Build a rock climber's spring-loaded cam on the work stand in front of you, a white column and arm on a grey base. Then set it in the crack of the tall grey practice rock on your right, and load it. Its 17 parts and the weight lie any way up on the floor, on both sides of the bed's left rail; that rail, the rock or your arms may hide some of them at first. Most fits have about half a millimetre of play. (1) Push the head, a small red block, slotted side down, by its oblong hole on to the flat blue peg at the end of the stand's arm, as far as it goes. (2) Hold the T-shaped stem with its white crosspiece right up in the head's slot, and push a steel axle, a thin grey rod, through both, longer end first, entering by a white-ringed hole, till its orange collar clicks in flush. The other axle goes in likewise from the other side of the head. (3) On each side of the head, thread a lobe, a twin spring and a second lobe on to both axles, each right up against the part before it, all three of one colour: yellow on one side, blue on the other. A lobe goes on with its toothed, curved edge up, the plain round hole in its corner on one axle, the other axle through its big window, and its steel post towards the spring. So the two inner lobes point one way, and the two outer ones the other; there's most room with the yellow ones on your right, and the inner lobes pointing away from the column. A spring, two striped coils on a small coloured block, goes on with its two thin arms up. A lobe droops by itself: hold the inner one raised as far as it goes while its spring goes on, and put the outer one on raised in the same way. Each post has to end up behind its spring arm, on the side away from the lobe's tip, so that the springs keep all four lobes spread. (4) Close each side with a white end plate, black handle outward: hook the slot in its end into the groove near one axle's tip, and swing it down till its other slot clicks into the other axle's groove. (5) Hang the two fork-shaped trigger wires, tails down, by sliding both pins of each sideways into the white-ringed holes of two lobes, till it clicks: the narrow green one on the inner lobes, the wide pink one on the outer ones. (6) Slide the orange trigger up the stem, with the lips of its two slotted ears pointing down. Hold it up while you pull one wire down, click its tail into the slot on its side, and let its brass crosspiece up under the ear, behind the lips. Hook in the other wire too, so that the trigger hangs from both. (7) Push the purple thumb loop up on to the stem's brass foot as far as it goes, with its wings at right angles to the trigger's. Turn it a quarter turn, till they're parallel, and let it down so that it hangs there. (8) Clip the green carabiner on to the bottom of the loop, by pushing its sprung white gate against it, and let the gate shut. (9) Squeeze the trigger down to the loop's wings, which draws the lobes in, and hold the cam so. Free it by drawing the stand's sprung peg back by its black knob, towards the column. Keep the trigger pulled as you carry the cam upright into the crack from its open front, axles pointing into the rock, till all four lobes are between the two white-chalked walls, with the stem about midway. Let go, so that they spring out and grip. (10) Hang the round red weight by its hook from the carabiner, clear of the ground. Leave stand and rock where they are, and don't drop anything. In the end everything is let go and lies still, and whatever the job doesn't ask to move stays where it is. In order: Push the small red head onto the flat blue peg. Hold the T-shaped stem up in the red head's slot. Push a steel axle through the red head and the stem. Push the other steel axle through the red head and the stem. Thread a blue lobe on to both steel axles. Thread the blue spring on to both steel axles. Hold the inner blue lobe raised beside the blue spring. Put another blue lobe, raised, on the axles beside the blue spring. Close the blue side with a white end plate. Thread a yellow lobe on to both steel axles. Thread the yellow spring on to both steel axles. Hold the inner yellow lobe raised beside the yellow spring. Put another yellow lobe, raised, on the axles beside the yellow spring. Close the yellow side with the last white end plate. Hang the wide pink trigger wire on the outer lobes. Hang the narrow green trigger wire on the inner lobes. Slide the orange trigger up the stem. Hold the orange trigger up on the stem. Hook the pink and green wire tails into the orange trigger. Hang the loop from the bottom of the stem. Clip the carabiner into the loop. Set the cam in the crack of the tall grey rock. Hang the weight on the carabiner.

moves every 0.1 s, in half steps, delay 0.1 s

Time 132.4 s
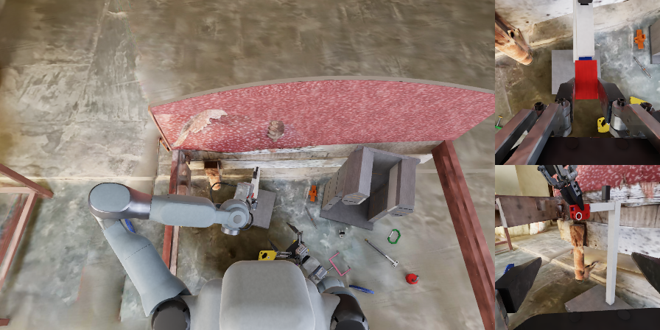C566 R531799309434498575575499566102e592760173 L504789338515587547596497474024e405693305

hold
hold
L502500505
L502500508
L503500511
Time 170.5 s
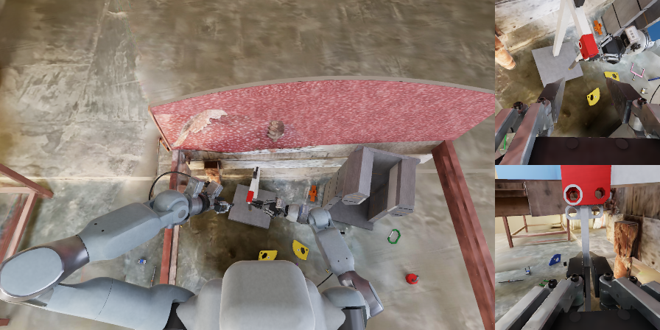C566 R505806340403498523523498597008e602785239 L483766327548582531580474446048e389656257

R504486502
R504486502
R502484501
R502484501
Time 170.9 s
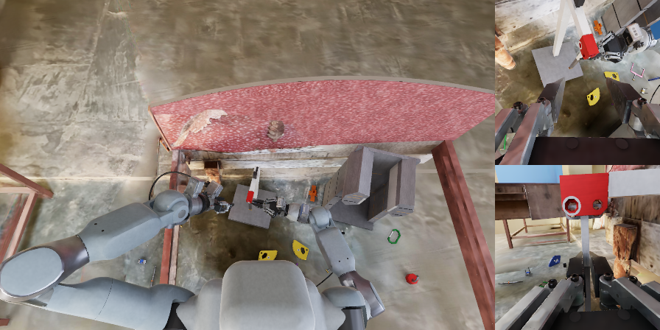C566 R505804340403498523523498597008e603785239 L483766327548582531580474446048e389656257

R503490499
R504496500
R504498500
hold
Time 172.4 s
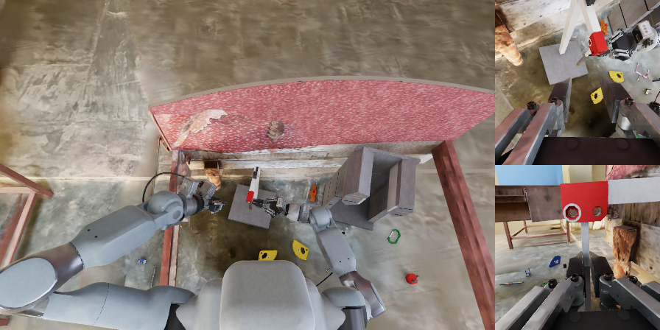C566 R505803340403498524524498597008e603785239 L476765327545583533583476449032e387656250

L455488498503494504500e515472456
L438488493502494505500
L424486493502490505500
L454490497502492501500e523470458
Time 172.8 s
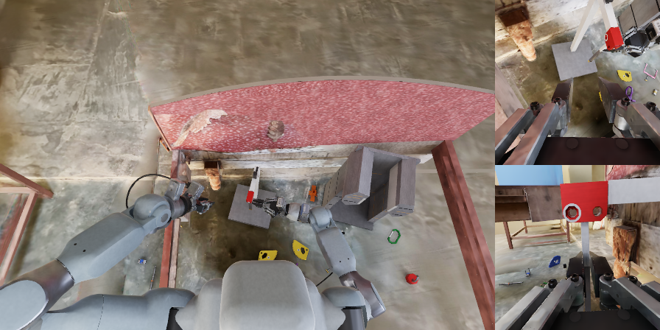C566 R505803340403498524524498597008e603785239 L465762327541584537586479453029e387654239

L454490493504494502500e535458460
L435494485502494505500
L425490482502490505500
L453494490503494504500e533470465
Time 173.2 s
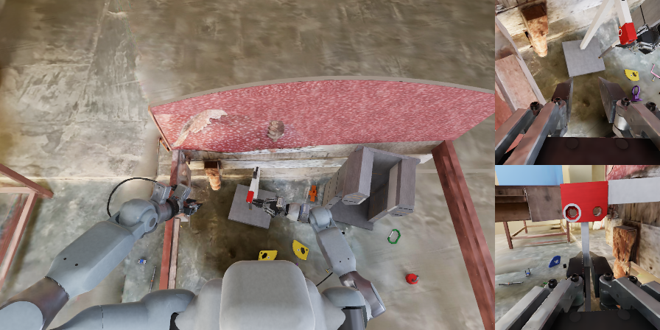C566 R505803340403498524524498597008e603785239 L454760325538584540588481456029e391649229

L452498488503494504500e537466470
L439504478502494505500
L427502476504492505500
L455500487504494502500
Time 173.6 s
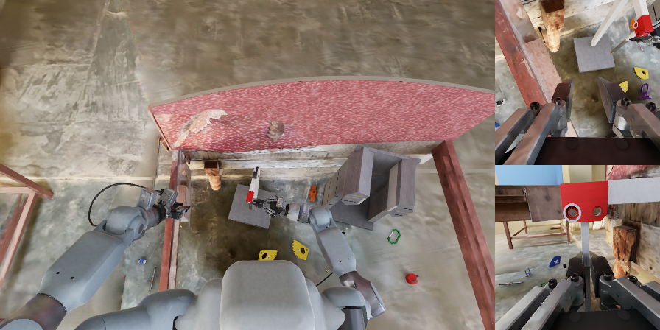C566 R505803340403498524524498597008e603785239 L443760321533584543590485459029e397645221

L457506483502494501500e524486477
L445512475504494502500e526486473
L429518468504490505500
L459512480504494502500
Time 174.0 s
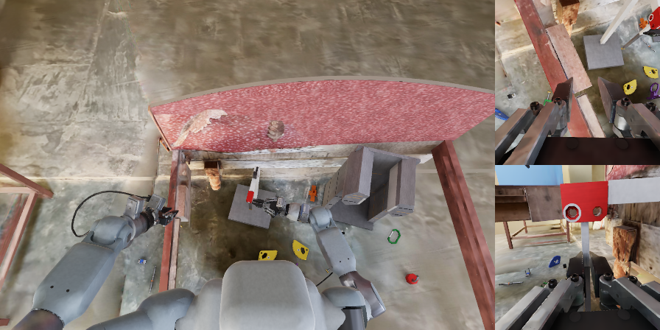C566 R505803340403498524524498597008e603785239 L433761317530583546592488462029e401643214

L461516479504494502500
L451524473505494503500
L439532465505492503500
L462520477
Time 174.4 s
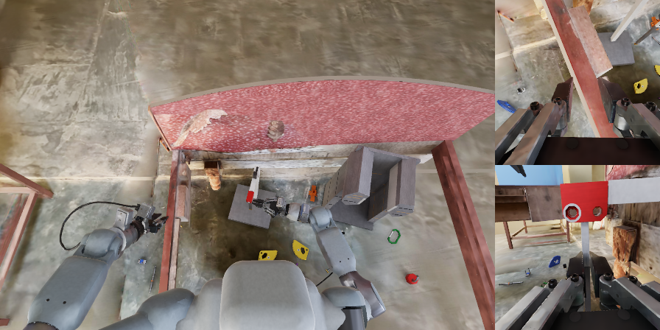C566 R505803340403498524524498597008e603785239 L423765313526582550593491465029e402643210

L466524475503494499500
L456532472506494501500
L446544461506492501500
L468528476504494500500
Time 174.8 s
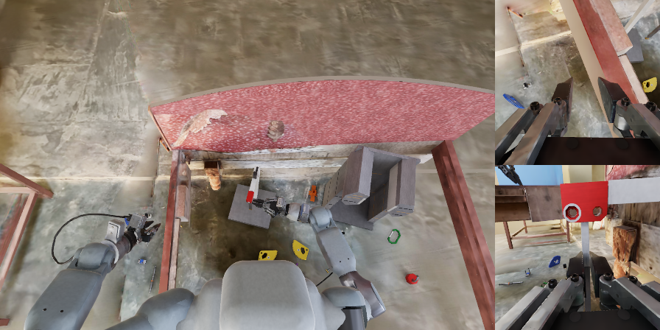C566 R505803340403498524524498597008e603785239 L417770308524581554594493468029e403644207

L470532475504494500500
L464540469506496501500
L457552458505492498500
L469532474504494500500
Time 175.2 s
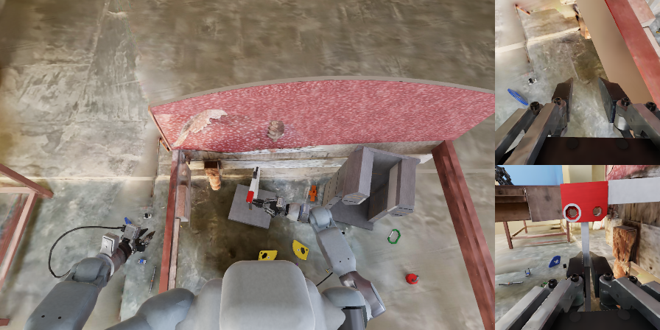C566 R505803340403498524524498597008e603785239 L409778302522578559595495470029e400646207

L474534472504494500500
L470542468507494499500
L463556455507492499500
L473536470504496500500
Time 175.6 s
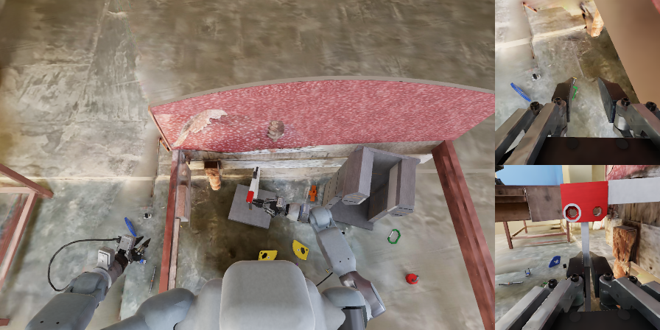C566 R505803340403498524524498597008e603785239 L403786296520575563596497473029e396650208

L478538470503496499500
L473544467507496499500
L469558453505494498500
L474538468
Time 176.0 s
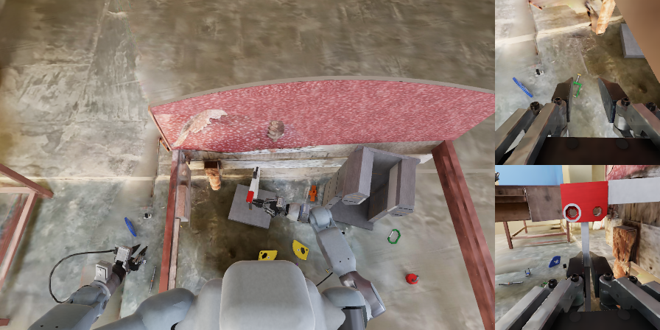C566 R505803340403498524524498597008e603785239 L400793291519572567597497475029e392654209

L478538470502496501500
L476546464506496501500
L474560452504496500500
L480540466e485538478
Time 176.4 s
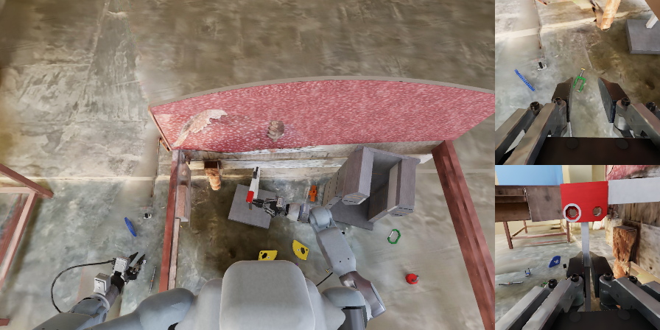C566 R505803340403498524524498597008e603785239 L395803283517569570597498478029e386662211

L480540471502496501500e487540470
L476546469504496500500
L474560456502496501500
L480540469e490538481
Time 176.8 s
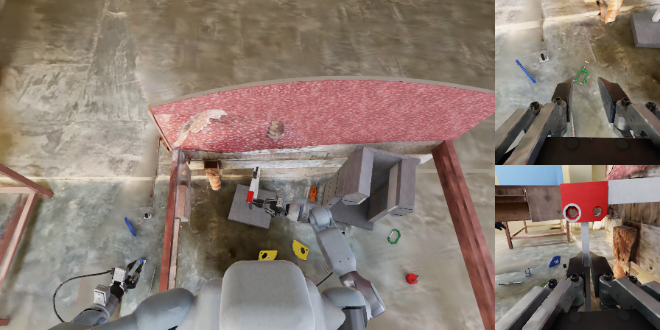C566 R505803340403498524524498597008e603785239 L391812277516568572598499480029e381671208

L484542471500498500500e491542475
L480550471504496502500
L477564463
L486542472
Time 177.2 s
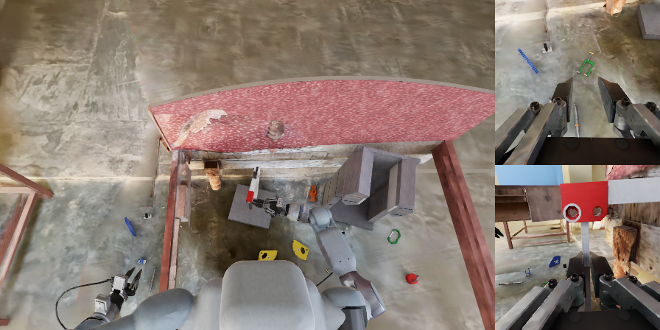C566 R505803340403498524524498597008e603785239 L388821271514567573598500482029e378680207

L485544474499498502500e493540483
L484554471e490554485
L482568465499496502500
L486544479
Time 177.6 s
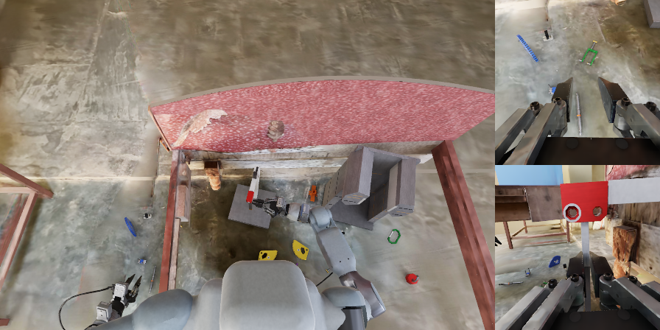C566 R505803340403498524524498597008e603785239 L385831265512567573599501483029e375689207

L489544478497498501500e500540479
L488556475e505554466
L485568469499496502500
L488544480
